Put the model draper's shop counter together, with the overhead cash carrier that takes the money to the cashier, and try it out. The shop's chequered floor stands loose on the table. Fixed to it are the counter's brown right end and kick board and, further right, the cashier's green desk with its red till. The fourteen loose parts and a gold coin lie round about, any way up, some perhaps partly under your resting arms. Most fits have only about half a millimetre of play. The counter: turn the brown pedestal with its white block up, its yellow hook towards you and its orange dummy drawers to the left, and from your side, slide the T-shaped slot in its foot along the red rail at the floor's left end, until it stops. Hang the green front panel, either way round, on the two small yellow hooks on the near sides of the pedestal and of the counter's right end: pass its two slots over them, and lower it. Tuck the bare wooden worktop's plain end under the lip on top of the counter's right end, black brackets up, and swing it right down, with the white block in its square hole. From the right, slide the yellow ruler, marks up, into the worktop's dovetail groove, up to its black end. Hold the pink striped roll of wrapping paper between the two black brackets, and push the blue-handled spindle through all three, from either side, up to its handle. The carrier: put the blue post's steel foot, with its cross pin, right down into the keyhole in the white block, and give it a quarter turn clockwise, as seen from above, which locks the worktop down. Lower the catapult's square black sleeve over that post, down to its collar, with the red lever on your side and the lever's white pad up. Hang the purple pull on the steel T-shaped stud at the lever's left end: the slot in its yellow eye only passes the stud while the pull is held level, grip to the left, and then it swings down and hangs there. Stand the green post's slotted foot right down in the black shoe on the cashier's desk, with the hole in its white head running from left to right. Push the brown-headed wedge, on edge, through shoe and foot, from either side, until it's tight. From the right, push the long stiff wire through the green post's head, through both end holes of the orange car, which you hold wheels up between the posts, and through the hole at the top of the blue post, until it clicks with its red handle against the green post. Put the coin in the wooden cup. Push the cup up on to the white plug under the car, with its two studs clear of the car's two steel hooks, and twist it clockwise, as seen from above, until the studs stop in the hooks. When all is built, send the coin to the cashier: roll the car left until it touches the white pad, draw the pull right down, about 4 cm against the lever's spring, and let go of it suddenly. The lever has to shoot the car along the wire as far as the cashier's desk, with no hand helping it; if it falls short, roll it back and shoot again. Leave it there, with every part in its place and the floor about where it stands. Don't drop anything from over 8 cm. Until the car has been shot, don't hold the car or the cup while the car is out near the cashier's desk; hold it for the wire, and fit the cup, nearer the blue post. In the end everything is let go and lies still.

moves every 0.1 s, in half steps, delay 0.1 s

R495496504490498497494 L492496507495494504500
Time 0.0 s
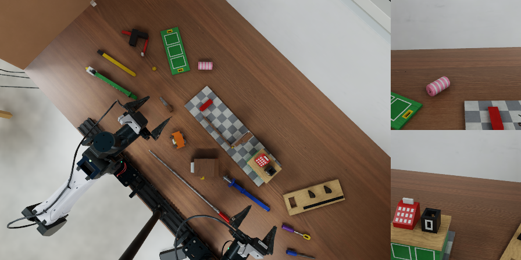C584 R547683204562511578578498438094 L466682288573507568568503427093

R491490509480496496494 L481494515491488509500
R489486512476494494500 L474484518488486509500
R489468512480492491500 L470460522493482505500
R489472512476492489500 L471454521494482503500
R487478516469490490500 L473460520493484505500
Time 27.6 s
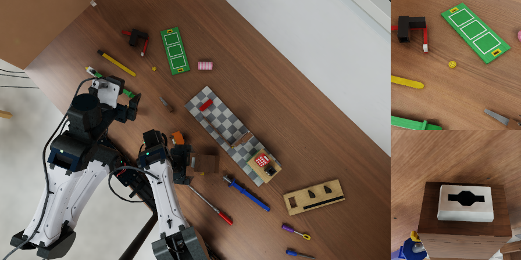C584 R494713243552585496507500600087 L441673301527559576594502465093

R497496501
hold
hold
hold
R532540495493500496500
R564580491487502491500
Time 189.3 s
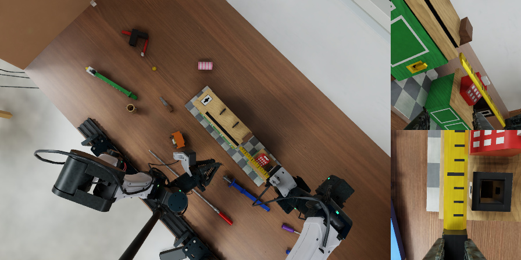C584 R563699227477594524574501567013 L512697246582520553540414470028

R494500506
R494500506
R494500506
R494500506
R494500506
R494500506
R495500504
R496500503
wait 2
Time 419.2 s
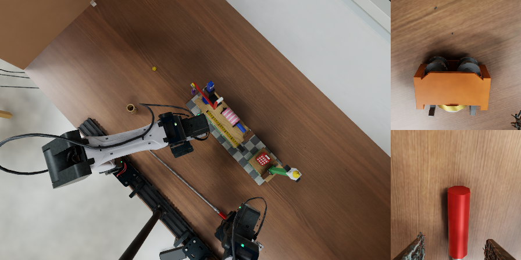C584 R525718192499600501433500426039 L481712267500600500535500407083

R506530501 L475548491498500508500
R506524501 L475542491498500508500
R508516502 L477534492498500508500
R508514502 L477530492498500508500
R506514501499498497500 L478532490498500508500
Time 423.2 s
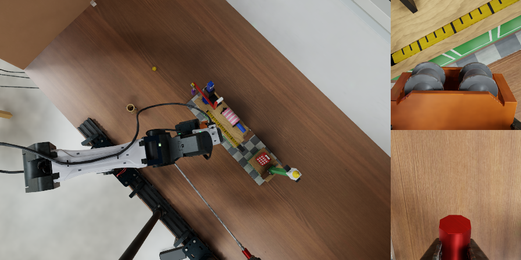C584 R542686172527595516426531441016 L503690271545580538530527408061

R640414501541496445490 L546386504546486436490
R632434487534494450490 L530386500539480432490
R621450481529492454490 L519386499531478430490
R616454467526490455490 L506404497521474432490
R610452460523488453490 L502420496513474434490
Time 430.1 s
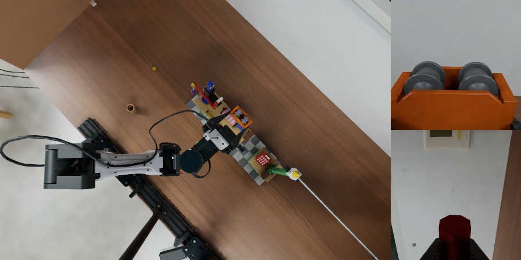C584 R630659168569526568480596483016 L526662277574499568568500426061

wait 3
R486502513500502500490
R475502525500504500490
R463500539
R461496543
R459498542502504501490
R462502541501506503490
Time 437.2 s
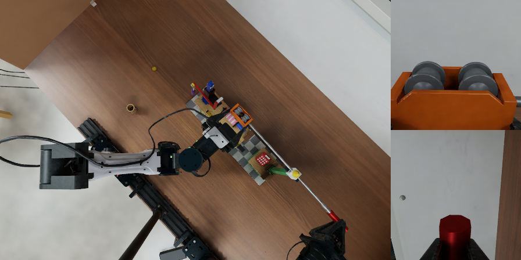C584 R591661207572528563475596485016 L525659278574500568568498426061

R485492515495498493490 L502492496498502499490
R485492515495496493490 L502498496500502500490
R484494517497494494490 L502502496499502502490
R483494518497492494490 L501508494
R481494522497490494490 L502514492498502504490
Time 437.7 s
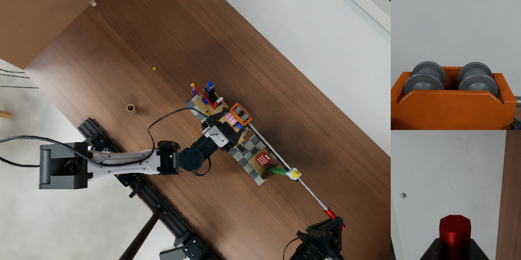C584 R589661209573528562476596485016 L525660279573501568568499427061

R479494523497488496490 L500518491
R480494524497488496490 L501518489500504504490
R483496518497488496490 L504518488500504504490
R483496518497488496490 L504518488498504504490
R483496518497488496490 L504518488498504504490
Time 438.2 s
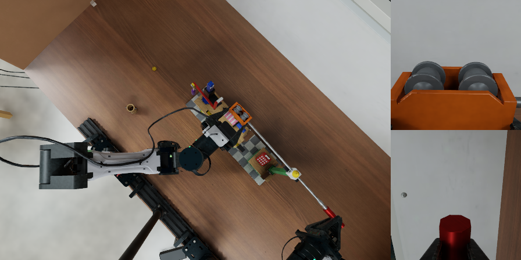C584 R589661210574527562477596485016 L525660279573501569569499427061

R483496518497488496490 L504518488498504504490
R483496518497488496490 L504518488498504504490
R486496517497488496490 L504518488498504504490
R487496516497488496490 L504518488498504504490
R489498512497490496490 L502516492500504504490
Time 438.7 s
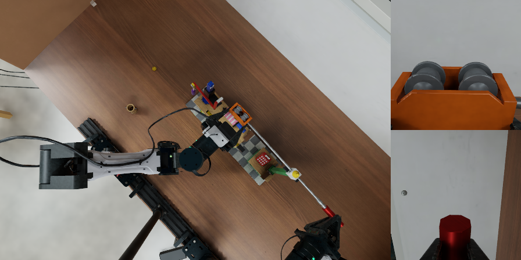C584 R588660210574527562478596485016 L525660278573501568568499427061

R493498510499490497490 L500516496
R493498510498492499490 L501514498
R494500506498494499490 L498512504
L497510505
L497508505
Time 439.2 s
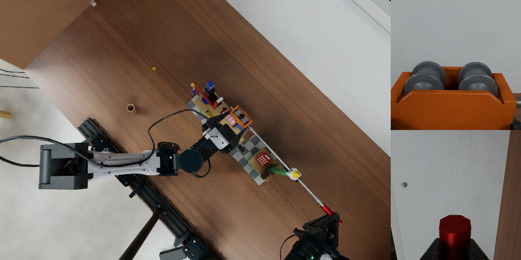C584 R587660212571527565479596483016 L525661277575502567567499425061

L499506506
R505502496 L497504505
R505500496 L497504505
R505500496 L497502505
R505500496 L498502504
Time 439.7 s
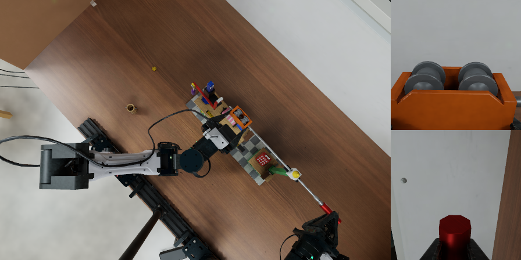C584 R586660212570527566480596482016 L525662277575503567567499425061

R505498496
R505498496
R505498496
R506498497
R505498496
R505498496
R505498496
R496498507500506500490 L498498504
R487498516500508500490 L500496504
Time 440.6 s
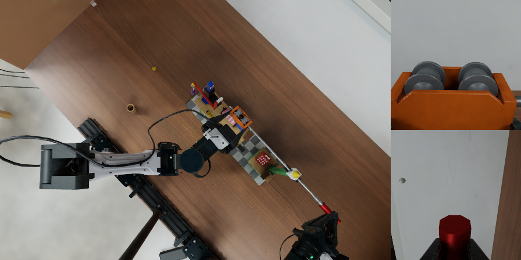C584 R586660213570527566479596482016 L525662277575503567567500425061

R478496524503508499490 L501496503
R478492524503510499490 L501496503
R476496523503508499490 L501496503
R478498520503508499490 L501496503
R487498511502508501490 L502496501
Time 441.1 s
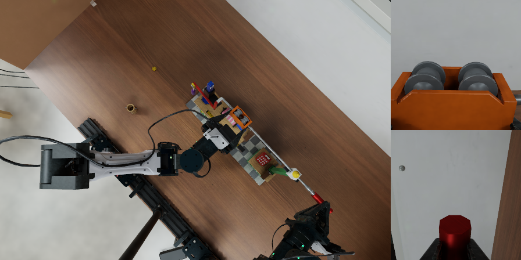C584 R580659220570527567481596482016 L525662277574503567567500426061

R491504509501508503490 L502496501
R491508509501508503490 L502496501
R492508511501506503490 L502496501
R493508508501506503490 L502494501
R492506507 L502494501
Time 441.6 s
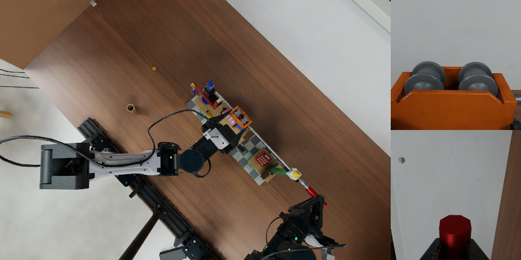C584 R577659223570527566481596481016 L525663277574503567567500426061

R492506507503504504490 L502494501
R492504507 L502494501
R493504505503502504490 L502494501
R496504503 L502494501
L502494501
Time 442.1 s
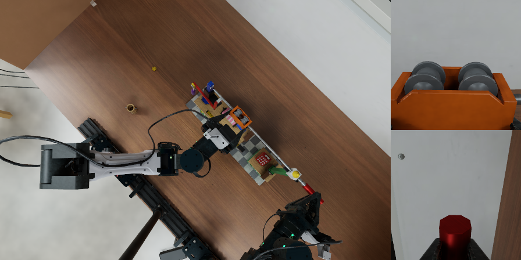C584 R575659225570527566481596481016 L525663277574503567567500426061

L502494501
L502496501
hold
hold
hold
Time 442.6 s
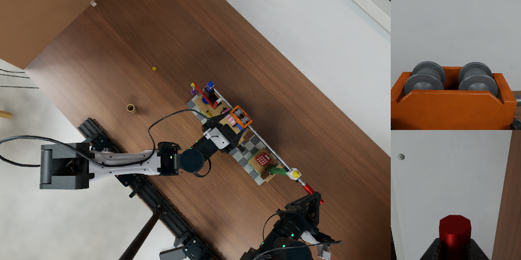C584 R575659225570527566480596482016 L525662277574503567567500426061

hold
hold
hold
R498484508505500498508
R496464516509502496500
R492466519509500496500
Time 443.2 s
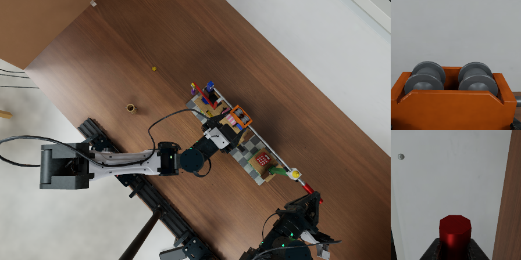C584 R575659225570527566480596482016 L525662277574503567567500426061

R492468519509500496500
R491468520509496496500
R488468523509494496500
R483468527509492496500
R480470532510490499500
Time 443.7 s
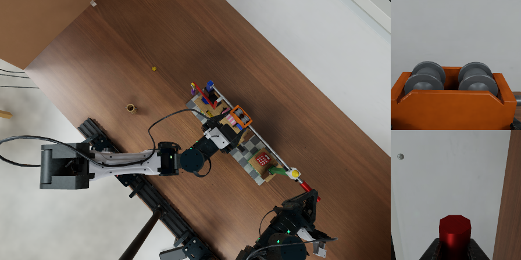C584 R573660226572527564480596482016 L526662277574503567567500426061

R468472542510482499500
R468470542512478499500
R470472538510478499500
R471474537509480500500
R469486536506480501500
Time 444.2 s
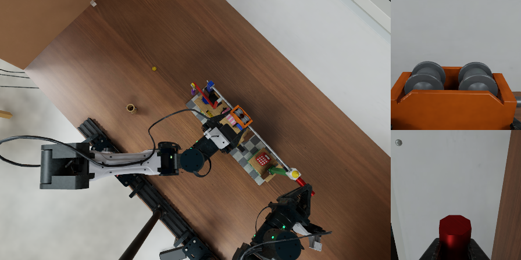C584 R570660230568527568480596482016 L526662277574503567567500426061

R468496535505480503500
R468500535505480503500
R469498533504480505500
R469498533504480505500
R474498527503482504500
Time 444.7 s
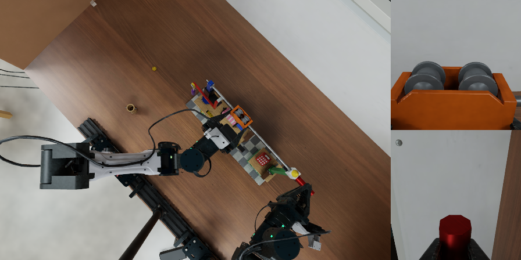C584 R570660230569527567480596482016 L526662277574503567567500426061

R480498524504486502500
R484498521504488502500
R487500516504490502500
R492500511502494501500
R496500507502496501500
R498500508
R496500507
R496500507
R496500507
R496500507
R495500509
R496500507
R496500507
R496500507
R496500507
R496500507
R497500505
R498500504
R499500502500500500500
R500500500
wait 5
R501500498500502500516 L500500500500500500516
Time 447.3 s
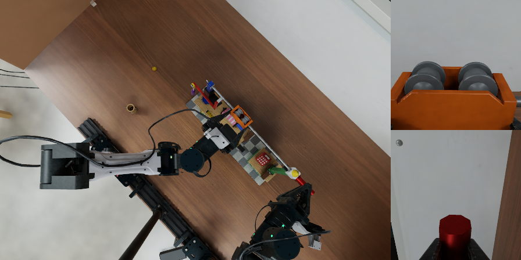C584 R570660231569526567480596483016 L526662277574503567567500426061

R502500496500502500516 L501502498500500500516
R507502492498506499509 L501502498500500500514
R512502486498510499500
R495506468497512501500 L474522481501498507500
R474510452495512504500 L448540461500494513500
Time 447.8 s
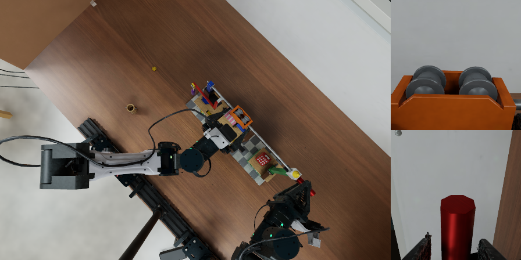C584 R568660232565526571480596482031 L525662277574502567567500426075

R462504436493510501500 L436536450501496512500
R465490431494510494500 L434514453501498507500
R490500422473508479500 L439452492499498493500
R511516413449504464500 L440404522498498483500
R525510411434500451500 L430384549500494487500
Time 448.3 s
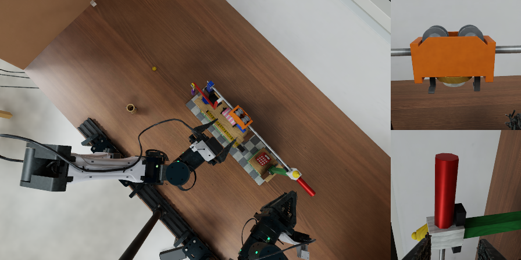C584 R558659224562530572484595474031 L515662270575505566566503425075

R530494414428496443500 L423388563505494496500
R529494418426492444500 L424406582501492510500
R528494419424488443500 L428426595497492523500
R525496420423484445500 L438472610485488540500
R522500421421480448500 L445506614474488548500
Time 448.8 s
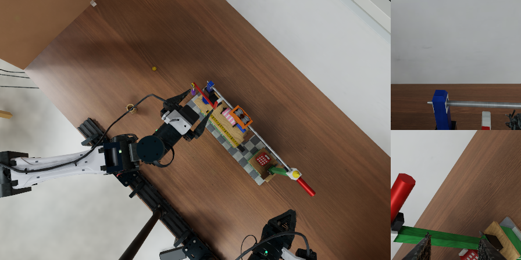C584 R561665209565544562513574434031 L496647289563515576576510435075

R517502423419476452500 L447536610460488549500
R512504423420474455500 L446554605453488545500
R507510420421472457500 L443564592444486536500
R504514416421470462500 L438572585440484531500
R504512425436480472500 L437582575435482524500
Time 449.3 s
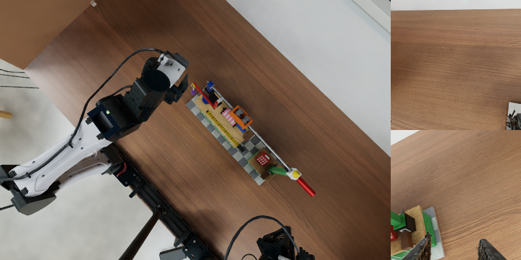C584 R561671195564559550541529413031 L479658314533560573581521446075

R505506437451490478500 L437588571433480519500
R508494456470498484500 L437598562433478511500
R510486465484506487500 L439604558433478507500
R512486470491510491500 L444616549435478503500
R511486472495512493500 L451622544436478502500
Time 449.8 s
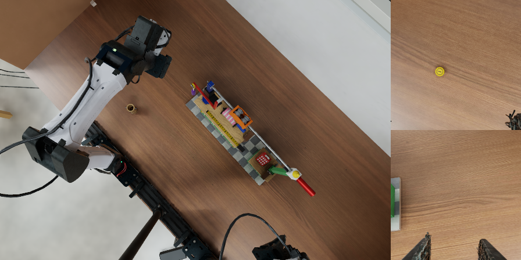C584 R560674189563565543553505416031 L461681329507592538589512456075

R510486473494512494500 L461632534442482503500
R510486473496514495500 L468638530449484502500
R511486479497512494500 L484608521466490500500
R509490482498510495500 L495576518479492498500
R507496488496508498500 L504530514491496495500
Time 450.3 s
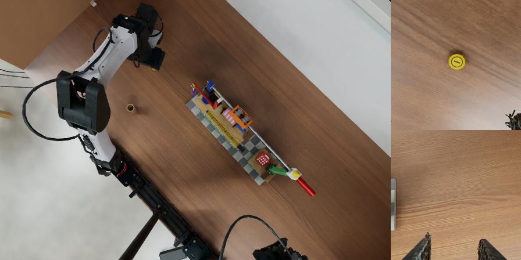C584 R561673187565564541552503414031 L452709336498600503594503466075

R504498493 L507508513
L504500509
L502502508
L503502506
L502502505
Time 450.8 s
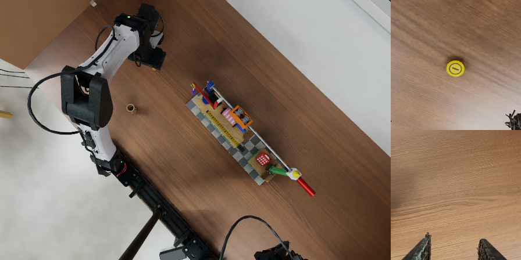C584 R562672186567564538549500413031 L453711337499600501594501467075

L503504504
L501504503
hold
hold
hold
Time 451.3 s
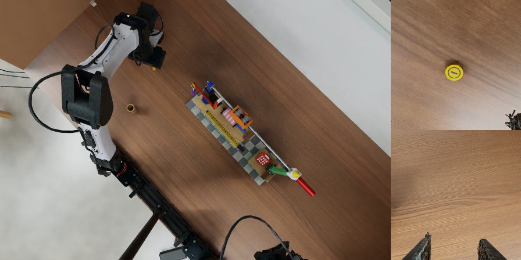C584 R562672186567564538549500413031 L453711338500600500595500468075

hold
L500500500500500500465
L500500500500500500465
L500500500499500502482
hold
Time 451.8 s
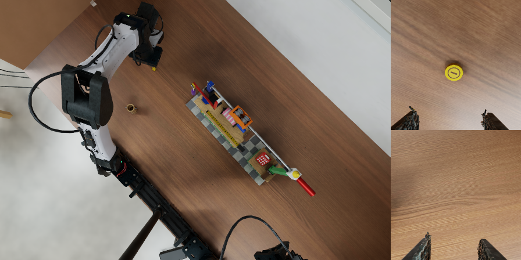C584 R561672186567564538549501413031 L453711338500600500595500468041

hold
L497500496
L497528489498502504500
L498548483497504505500
L495564475494504506500
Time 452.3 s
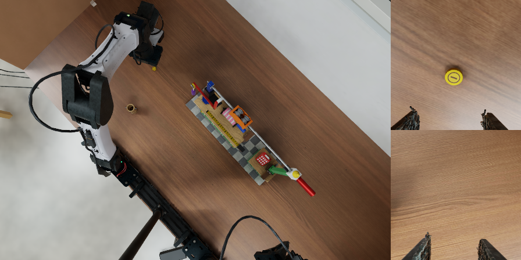C584 R561672186567564538549501413031 L453713339501600503595500468041

L494556469489504508500
L494550474492504507500
L496544482495504504500
L497544480495504504500
L495540479494504506500
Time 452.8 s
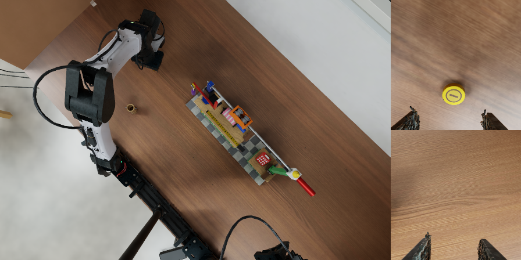C584 R561672186567564538549501413031 L453720338501600501595500468041

L495534479494504506500
L498526487495504504500
L499522493498502504500
L501520498501502503500
L501516503502502501500
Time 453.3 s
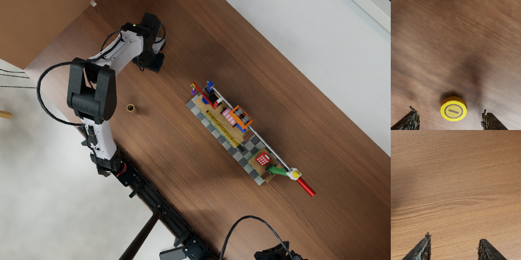C584 R561672186567564538549501413031 L453724338500600500595500468041

L499514497
L499512493
L499508493
L499508493
L498508492
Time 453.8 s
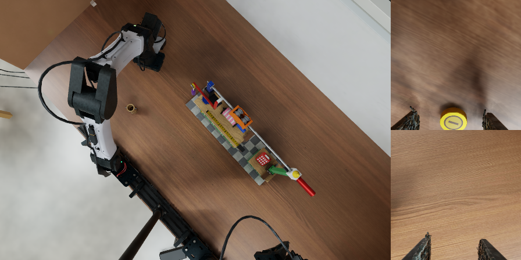C584 R561672186567564538549501413031 L453725339501600501595500468041

L498508492
L498506492
L498504495
L498504495
L500502496
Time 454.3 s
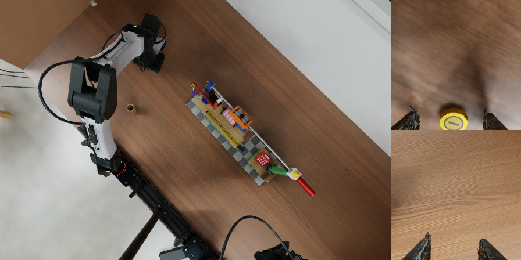C584 R561672186567564538549501413031 L453726338500600500595500468041

hold
hold
hold
L502498501500500500460
L502498501500500500460
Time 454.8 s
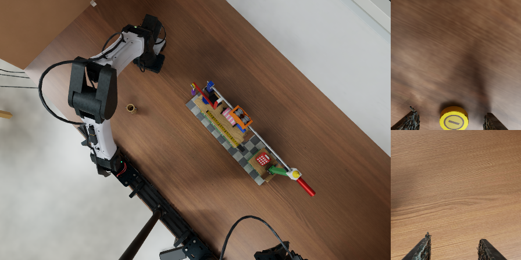C584 R561672186567564538549501413031 L453726338500600500594500467029

L499500502500500500483
L499500502500500500484
L499500502500500500484
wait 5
L501450510505500498490
L507400517512498495490
L488382498510488494490
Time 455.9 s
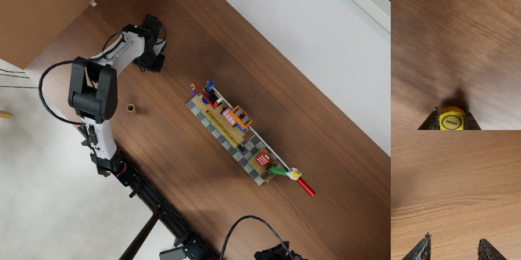C584 R561672186567564538549501413031 L453725337499600498594500466016

L468378478511478492490
L454380441511472492490
L442392410508468493490
L441416382505468496490
L443432374507468495490
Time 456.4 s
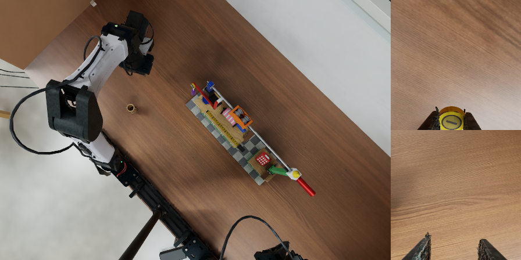C584 R561672186567564538549501413031 L445706326500600500597500476016

L448464370507470495490
L450490369507472495490
L465526397505480496490
L475550425505486496490
L487566457498492499490
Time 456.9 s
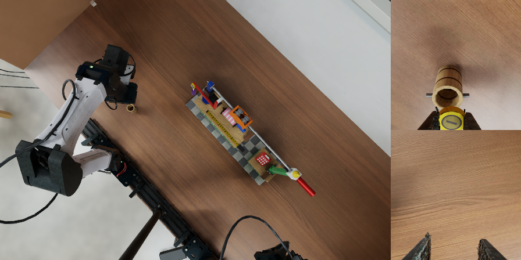C584 R561672186567564538549501413031 L435703300500600503599500489016

L489568469492496502490
L496542486496496500490
L498522487
L499504493
hold
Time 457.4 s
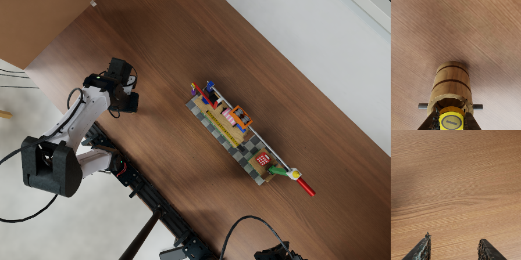C584 R561672186567564538549501413031 L434713296499600499599501490016

hold
hold
hold
hold
L499496502
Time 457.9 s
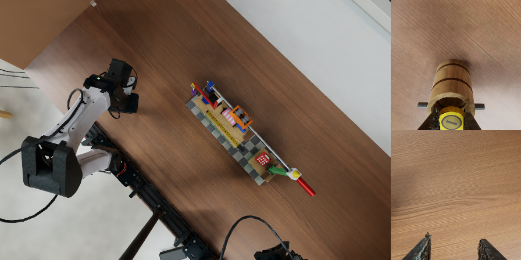C584 R561672186567564538549501413031 L434714295499600499600501490016

L499496502
hold
hold
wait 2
L501500498500500500514
L501500498500500500505
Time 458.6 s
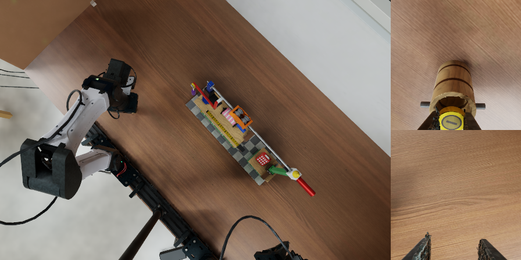C584 R561672186567564538549501413031 L434713295500600500600500492017

hold
hold
hold
hold
L503468504
L504436509501500498500
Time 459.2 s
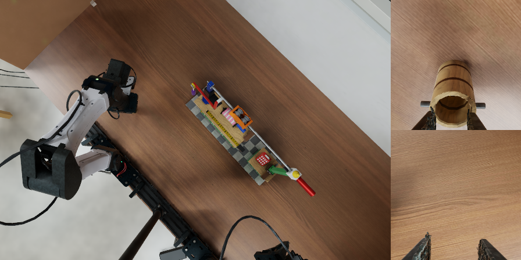C584 R561672186567564538549501413031 L433713295499600500600500492021

L508424515497490494500
L509430525494480490500
L500450521479458484500
L494464520466440479500
L491476525460430476500
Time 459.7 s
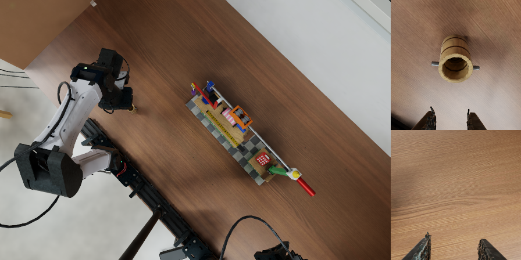C584 R561672186567564538549501413031 L432701295506599486599496511021

L491482529460426476500
L491488534460424476500
L491494538459422475500
L490504540459422475500
L489512542460424476500
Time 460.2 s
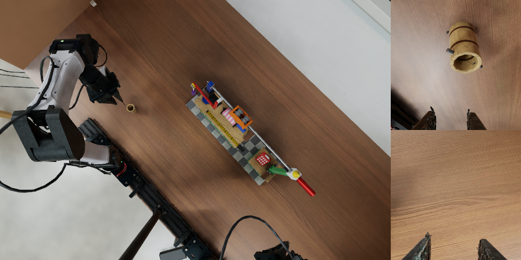C584 R561672186567564538549501413031 L426701298531589467580494560021

L498526524468440480500
L508538507475456487500
L511528501484474491500
L509516496488486493500
L504508500493492496500
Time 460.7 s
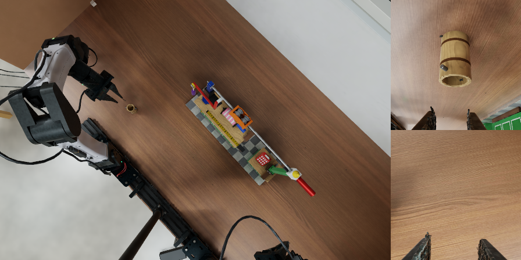C584 R561672186567564538549501413031 L426705300547581465561499579021

L504508500495494497500
L503508499495496497500
L503506499495498497500
L502506501
L500504500
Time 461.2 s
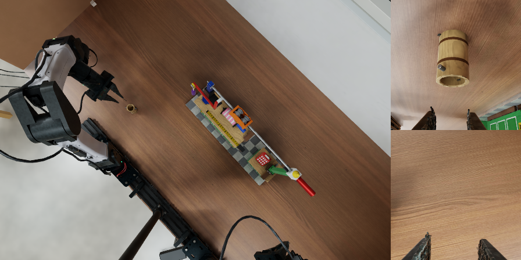C584 R561672186567564538549501413031 L426706300548580465559500581021

hold
hold
hold
hold
L519516494503502499532
L533530490504504500532
